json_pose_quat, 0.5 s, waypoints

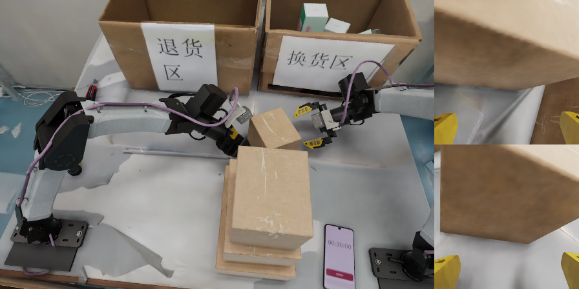R 358 -218 64, -13 87 -48, 80 38 46, 81. L 282 -39 77, -2 -78 -63, -77 -39 51, 81. Camera -115 -19 739, 51 7 -86, 9 -100 -3
{"right": {"position": [0.358, -0.218, 0.064], "rotation": [0.283, -0.360, -0.780, -0.427], "gripper": 0.081}, "left": {"position": [0.282, -0.039, 0.077], "rotation": [0.396, 0.814, -0.388, 0.174], "gripper": 0.081}}

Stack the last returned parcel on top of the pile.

{"right": {"position": [0.337, -0.191, 0.055], "rotation": [0.310, -0.354, -0.770, -0.430]}, "left": {"position": [0.280, -0.061, 0.026], "rotation": [0.363, 0.843, -0.373, 0.138], "gripper": 0.082}}
